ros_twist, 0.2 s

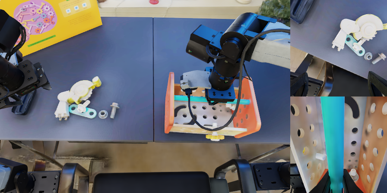R 199 -160 141, -8 -4 -100, 99 -11 -7, 15. L 209 336 191, 16 -5 -99, 46 -88 12, 80. Camera -71 52 670, 48 -3 -88, -4 -100 1

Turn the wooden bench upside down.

right_twist: {linear: {x: 0.002, y: -0.001, z: -0.002}, angular: {x: -0.02, y: 0.03, z: -0.02}}
right_gripper: {position: 0.000}
left_twist: {linear: {x: 0.000, y: 0.000, z: 0.000}, angular: {x: 0.00, y: 0.00, z: 0.00}}
left_gripper: {position: 0.080}
